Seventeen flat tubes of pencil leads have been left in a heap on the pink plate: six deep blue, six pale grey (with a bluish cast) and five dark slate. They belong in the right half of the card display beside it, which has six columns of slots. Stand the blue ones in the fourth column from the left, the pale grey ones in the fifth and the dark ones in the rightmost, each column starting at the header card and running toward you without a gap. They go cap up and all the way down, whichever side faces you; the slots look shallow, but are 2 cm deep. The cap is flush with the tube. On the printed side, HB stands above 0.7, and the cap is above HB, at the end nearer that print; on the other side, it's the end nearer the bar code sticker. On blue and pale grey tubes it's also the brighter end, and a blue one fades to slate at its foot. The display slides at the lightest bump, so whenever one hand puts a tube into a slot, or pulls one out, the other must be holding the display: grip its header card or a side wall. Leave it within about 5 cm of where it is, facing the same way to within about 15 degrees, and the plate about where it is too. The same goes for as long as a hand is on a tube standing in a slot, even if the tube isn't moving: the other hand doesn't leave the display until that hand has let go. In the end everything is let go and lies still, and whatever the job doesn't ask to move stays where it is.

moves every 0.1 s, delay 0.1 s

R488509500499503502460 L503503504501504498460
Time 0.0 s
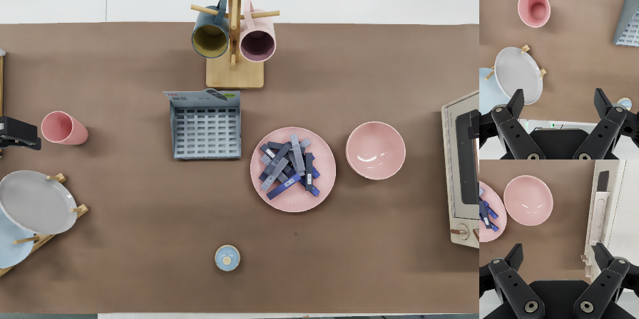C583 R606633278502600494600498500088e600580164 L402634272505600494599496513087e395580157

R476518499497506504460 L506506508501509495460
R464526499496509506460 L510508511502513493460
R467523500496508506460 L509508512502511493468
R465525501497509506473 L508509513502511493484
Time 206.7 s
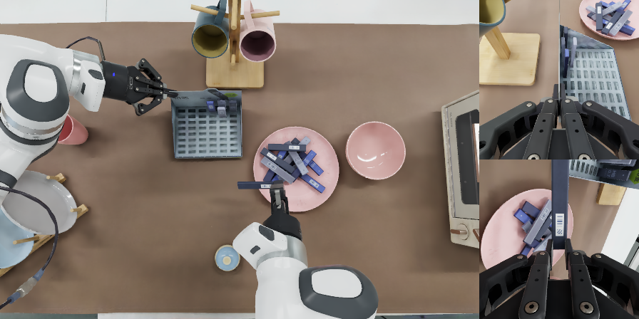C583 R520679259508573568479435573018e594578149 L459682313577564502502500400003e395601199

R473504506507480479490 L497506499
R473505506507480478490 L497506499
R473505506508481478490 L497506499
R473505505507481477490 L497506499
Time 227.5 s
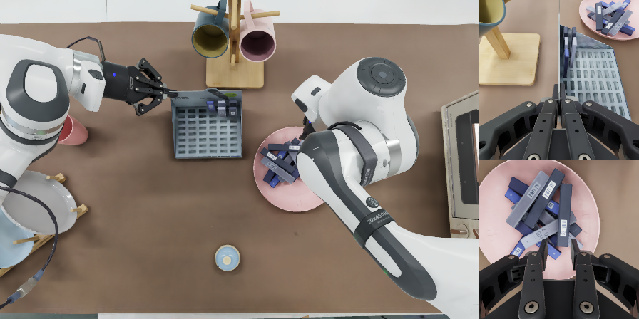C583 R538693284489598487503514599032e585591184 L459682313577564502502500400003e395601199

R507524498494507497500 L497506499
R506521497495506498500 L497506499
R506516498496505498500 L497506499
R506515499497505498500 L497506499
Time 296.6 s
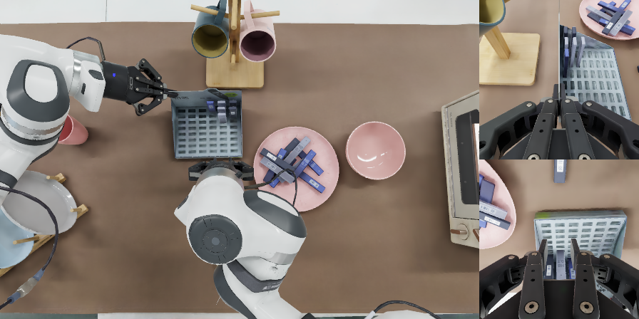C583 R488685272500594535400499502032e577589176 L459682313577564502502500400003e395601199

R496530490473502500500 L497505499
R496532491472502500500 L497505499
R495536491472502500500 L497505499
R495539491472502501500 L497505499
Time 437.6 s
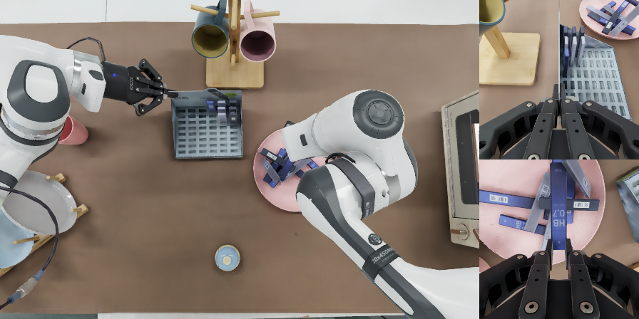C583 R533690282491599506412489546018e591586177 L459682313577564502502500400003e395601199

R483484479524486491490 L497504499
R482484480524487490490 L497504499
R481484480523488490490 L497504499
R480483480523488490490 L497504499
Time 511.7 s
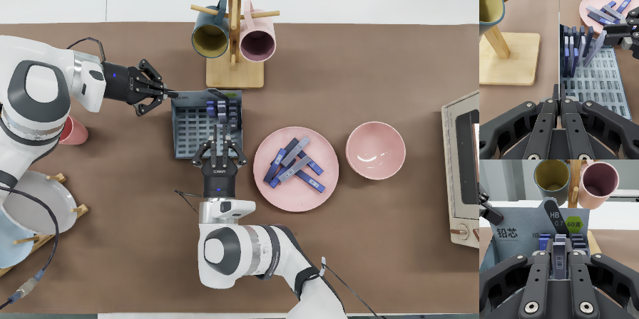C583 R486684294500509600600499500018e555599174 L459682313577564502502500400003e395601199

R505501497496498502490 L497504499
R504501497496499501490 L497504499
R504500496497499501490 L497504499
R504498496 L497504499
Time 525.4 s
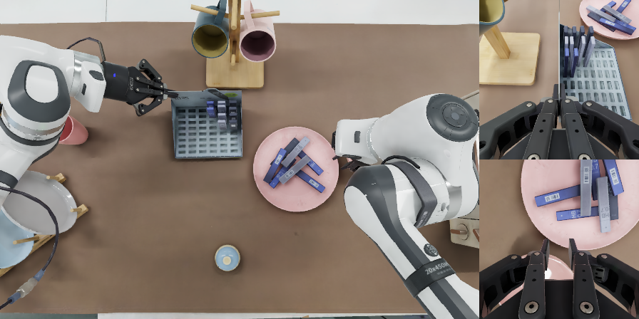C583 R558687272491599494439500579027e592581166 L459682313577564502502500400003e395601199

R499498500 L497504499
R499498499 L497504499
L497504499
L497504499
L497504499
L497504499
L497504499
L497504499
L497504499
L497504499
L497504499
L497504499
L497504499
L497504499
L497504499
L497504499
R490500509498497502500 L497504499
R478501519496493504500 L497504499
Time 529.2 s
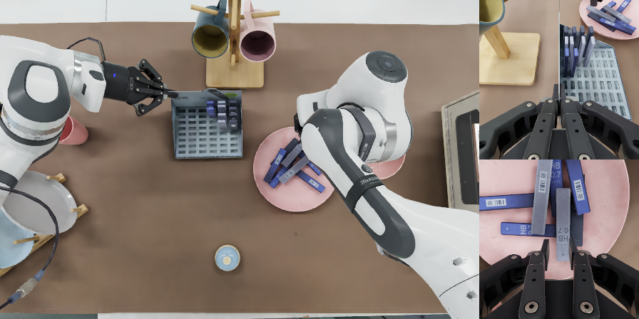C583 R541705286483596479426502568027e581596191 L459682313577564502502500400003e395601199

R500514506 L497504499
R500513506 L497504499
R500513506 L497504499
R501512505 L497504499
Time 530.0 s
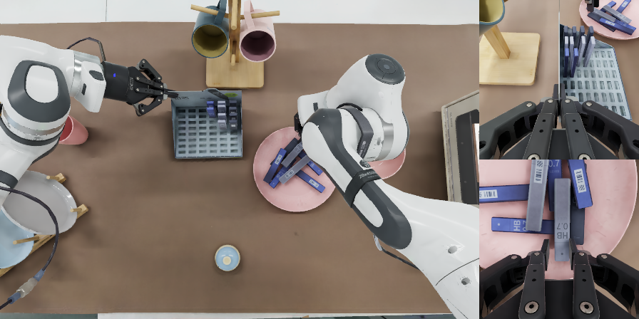C583 R542709287482596479426501567027e582598193 L459682313577564502502500400003e395601199

R499496501 L497504499
R499496501 L497504499
R500497501 L497504499
R500497500 L497504499
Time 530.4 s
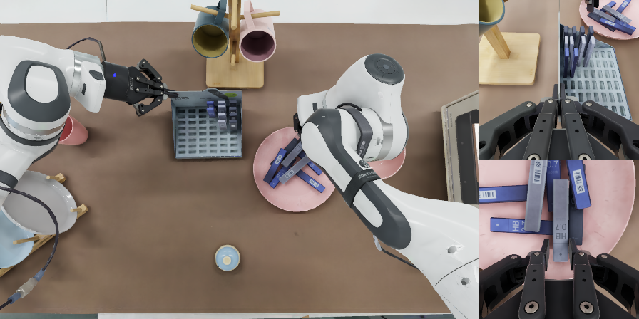C583 R541709287482596480426500567027e582598193 L459682313577564502502501400003e395601199

R500498499 L497504499
R500499499 L497504499
R501499498 L497504499
R501499498 L497504499
R501499498499500499473 L497504499
R501499498499500499473 L497504499
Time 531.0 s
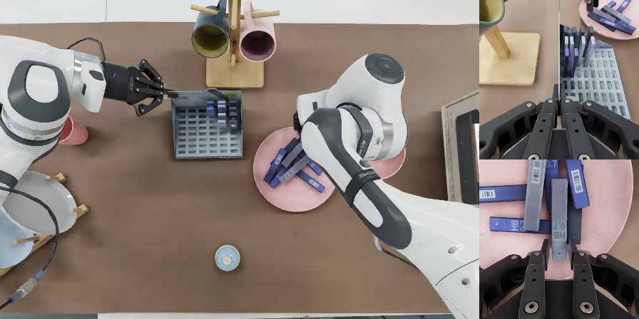C583 R541709288482596480426500567027e582598193 L459682313577564502502501400003e395601199

R501499498499500499473 L497504499
R501499499500500499483 L497504499
R501500499500500499483 L497504499
R501500500500500499483 L497504499
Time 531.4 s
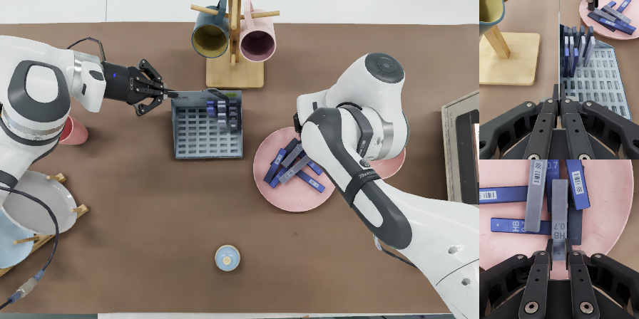C583 R541708287482596479426501567017e582598193 L459682313577564502502501400003e395601199

L497504499
L497504499
L497504499
L497504499
R501489500 L497504499
R501479500 L497504499
R497465498504498499490 L497504499
R494455496508497498490 L497504499
R488459491514493497490 L497504499
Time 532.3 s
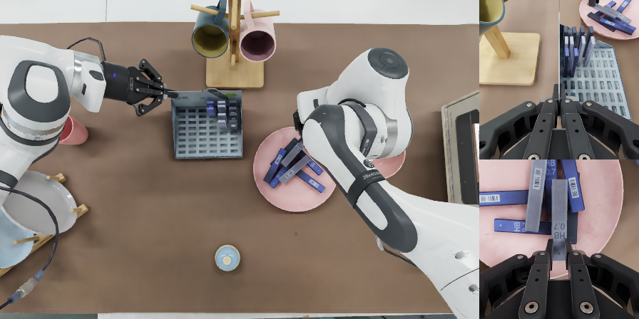C583 R540703288482596480425499566017e582596191 L459682313577564502502501400003e395601199

R483467485518489495490 L497504499
R480479480522487494490 L497504499
R479487477523486494490 L497504499
R479490476523486494490 L497504499
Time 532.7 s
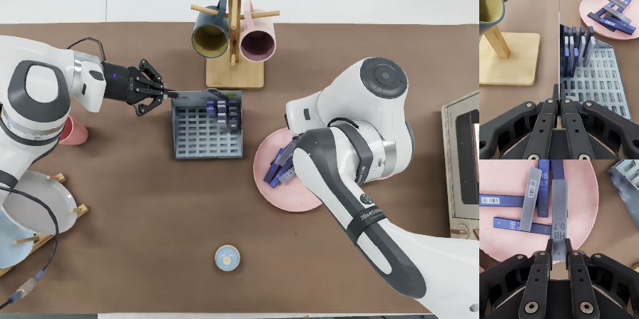C583 R533692287486599496418491557017e582590182 L459682313577564502502501400003e395601199

R481490477523486493490 L497504499
R482490478523486492490 L497504499
R481489479523486492490 L497504499
R480489479523486492490 L497504499
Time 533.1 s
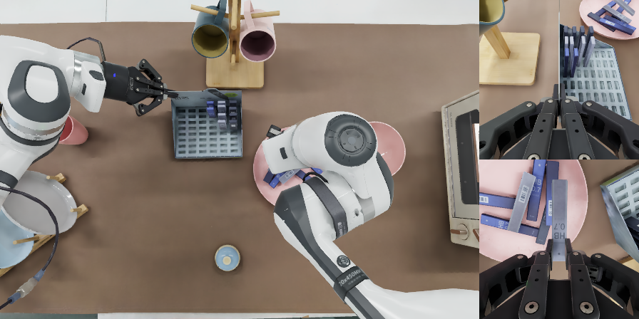C583 R526688283493598517410487541017e583585172 L459682313577564502502501400003e395601199

R480489479523486491490 L497504499
R479489479522486491490 L497504499
R478489478521486491490 L497504499
R477488479521486490490 L497504499
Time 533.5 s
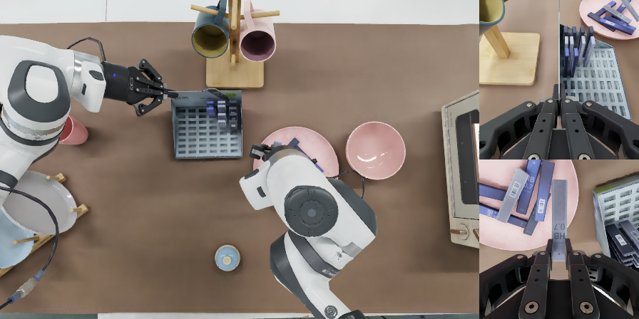C583 R519685280501592539404490525017e584582166 L459682313577564502502501400003e395601199

R477488479520486489490 L497504499
R476488479520486489490 L497504499
R475488479519486488490 L497504499
R476488479519487487490 L497504499
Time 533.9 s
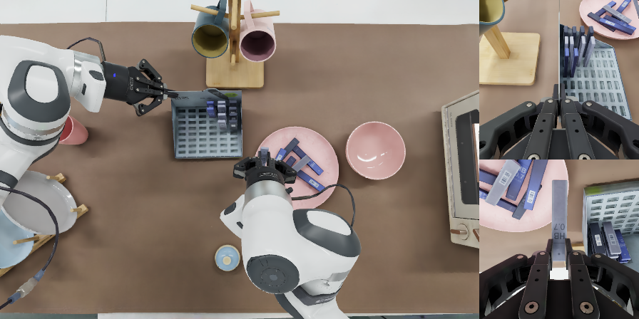C583 R511681276505581558401499510017e584582162 L459682313577564502502501400003e395601199

R477487479519489485490 L497504499
R477487479519489484490 L497504499
R475486480519490484490 L497504499
R474486482519490483490 L497504499
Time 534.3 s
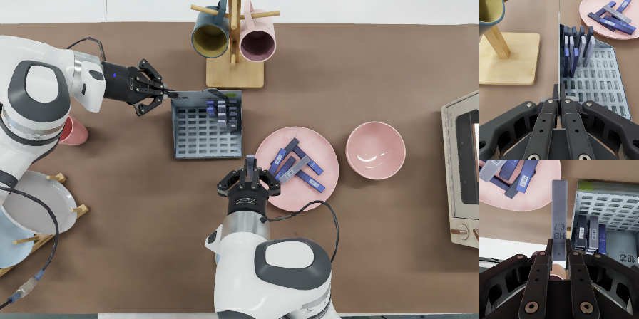C583 R504678271510566574401514500017e581581160 L459682313577564502502501400003e395601199

R473487484519491483490 L497504499
R472490485518491482490 L497504499
R470494486518492482490 L497504499
R475500491512494487490 L497504499
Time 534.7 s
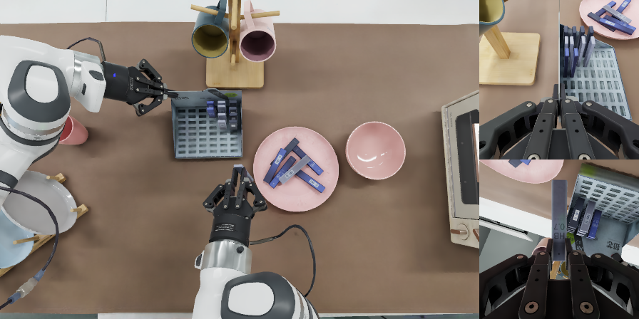C583 R498671266514548587406533497017e579582158 L459682313577564502502501400003e395601199

R475502493511494488490 L497504499
R476502496511495488490 L497504499
R477501496511495487490 L497504499
R479504496507496490490 L497504499
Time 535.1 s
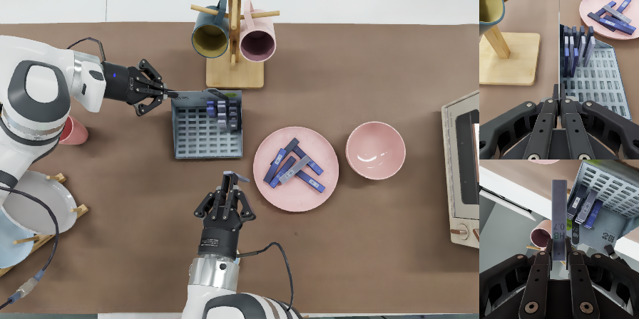C583 R493668263516534593411545499017e574583158 L459682313577564502502501400003e395601199

R480505496506496491490 L497504499
R482504498505496491490 L497504499
R483503498505496491490 L497504499
R482504497505497490490 L497504499
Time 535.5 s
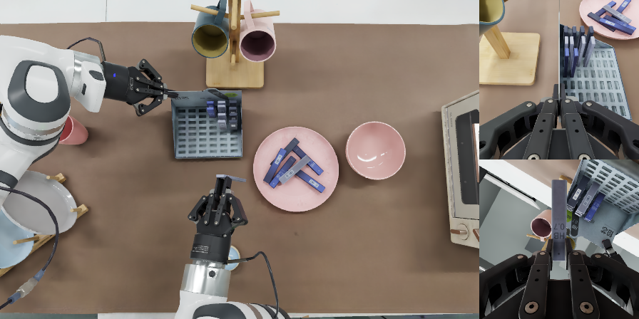C583 R490667262517526595414550502017e571585159 L459682313577564502502501400003e395601199

R482504496505497490490 L497504499
R481504496505496489490 L497504499
R483506497504496491490 L497504499
R487507499502497493490 L497504499
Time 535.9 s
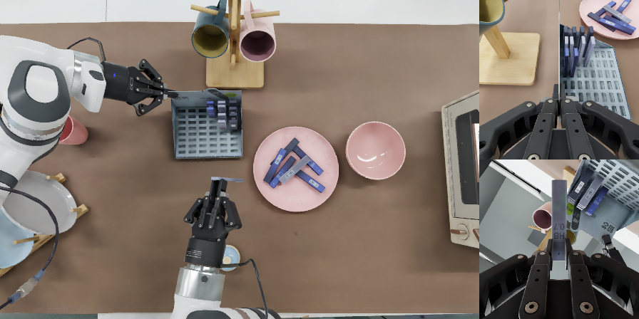C583 R487666261518520596417555504017e568586159 L459682313577564502502501400003e395601199

R489508500500497494490 L497504499
R490507501500497495490 L497504499
R491507501500497495490 L497504499
R491507500500497495490 L497504499
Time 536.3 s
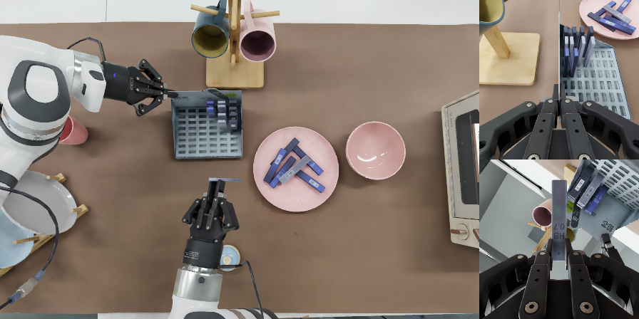C583 R486666261518518597418557505017e567586160 L459682313577564502502501400003e395601199

R493508500499498496490 L497504499
R494506500 L497504499
R497503501 L497504499
L497504499
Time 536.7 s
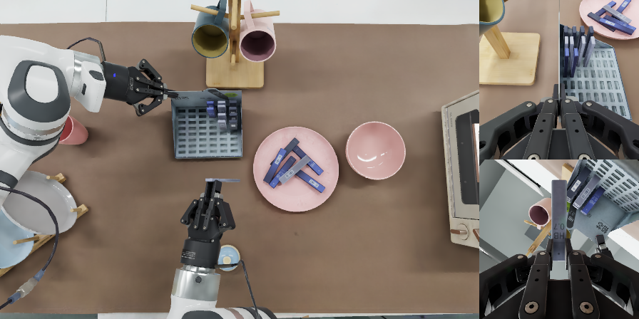C583 R484668260517518597420560503017e566587160 L459682313577564502502501400003e395601199

L497504499
L497504499
L497504499
L497504499
L497504499
L497504499
L497504499
L497504499
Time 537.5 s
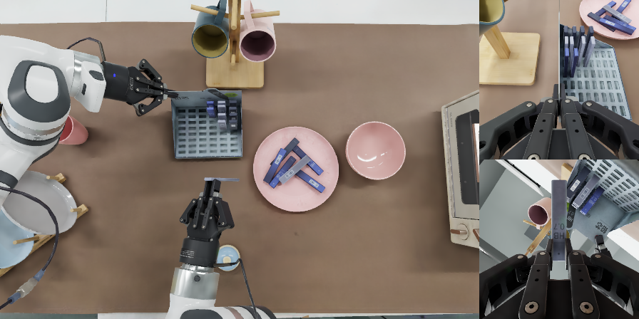C583 R484668261517518597420560503017e565587161 L459682313577564502502501400003e395601199

L497504499
L497504499
L497504499
L497504499
L497504499
L497504499
L497504499
L497504499
R502504508502499508490 L497504499
R503510516505498516490 L497504499
R504516524506497523490 L497504499
R507522528506497525490 L497504499
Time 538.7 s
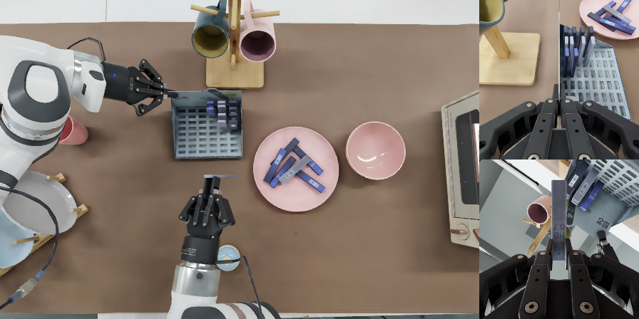C583 R484668263514516598415553503017e566587162 L459682313577564502502501400003e395601199

R507526531506497526490 L497504499
R505528532506497527490 L497504499
R502529536505497527490 L497504499
R501530539505496526490 L497504499
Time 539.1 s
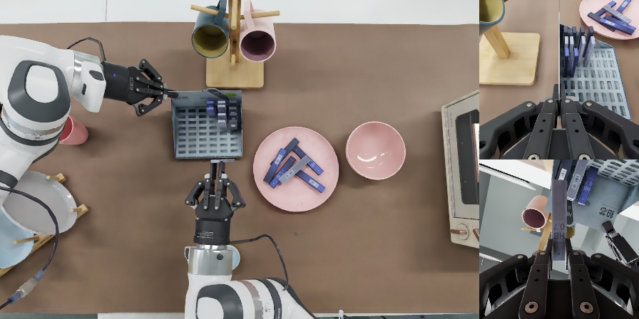C583 R487671272507512599405530503017e566588165 L459682313577564502502501400003e395601199

R499524530503497519490 L497504499
R497520530501499512490 L497504499
R493515530500500507490 L497504499
R491512528500500504490 L497504499
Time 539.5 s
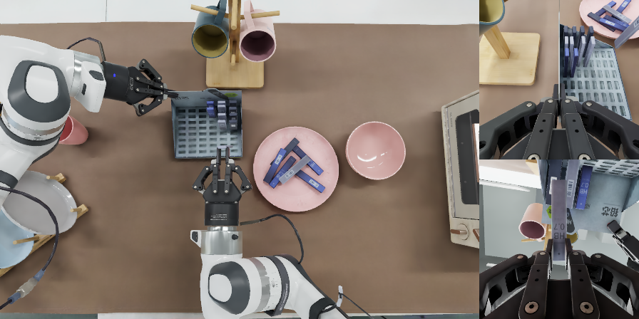C583 R489677280502509600401514501017e564591169 L459682313577564502502501400003e395601199

R492514528500500503490 L497504499
R493517525500500503490 L497504499
R493518522 L497504499
R493516517500499503490 L497504499
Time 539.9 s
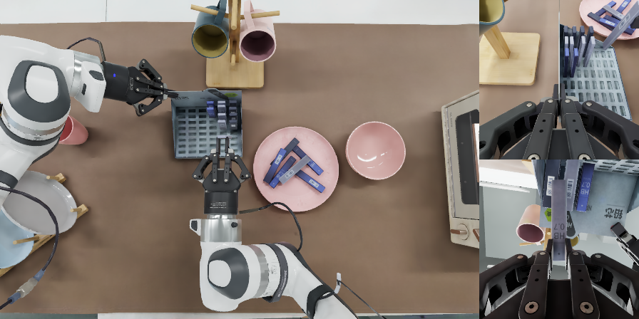C583 R489678286503510600401513501017e563593172 L459682313577564502502501400003e395601199

R493516514500499503490 L497504499
R493517512 L497504499
R493518511 L497504499
R493516510 L497504499
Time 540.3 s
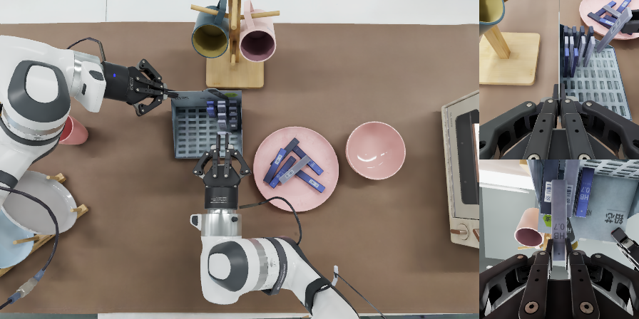C583 R489680288502510599401513501017e562594174 L459682313577564502502501400003e395601199

R493517510 L497504499
R494517510 L497504499
R494515509 L497504499
R494513509 L497504499
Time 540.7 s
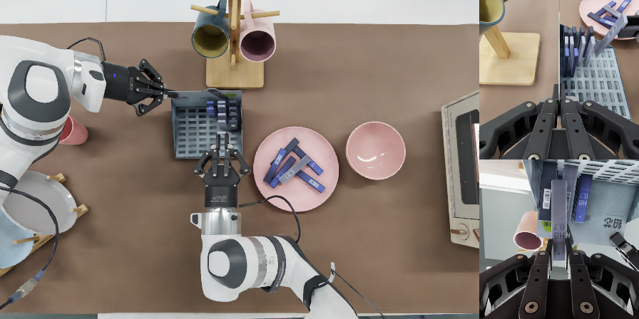C583 R488682289502510599401513501017e561595175 L459682313577564502502501400003e395601199

R494510508 L497504499
R494509508 L497504499
R495508508 L497504499
R495509508 L497504499
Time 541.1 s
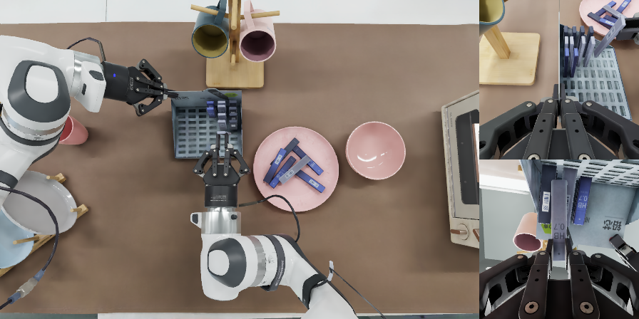C583 R488683289502510599401512501017e560596175 L459682313577564502502501400003e395601199

R495509507 L497504499
R495507504 L497504499
R495503501 L497504499
R496500499 L497504499
